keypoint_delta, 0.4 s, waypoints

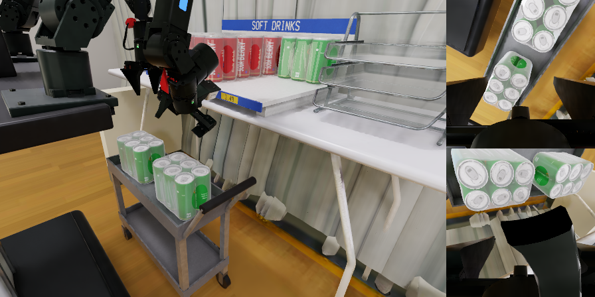R -92 235 624, -4 77 64, -72 -47 51, 86. L -238 185 767, 1 98 -19, 33 18 93, 86. Camera 205, 1 45 89, 100 -2 0

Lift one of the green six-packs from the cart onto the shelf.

R502574447517486518501496503 L505615467533493506470515538
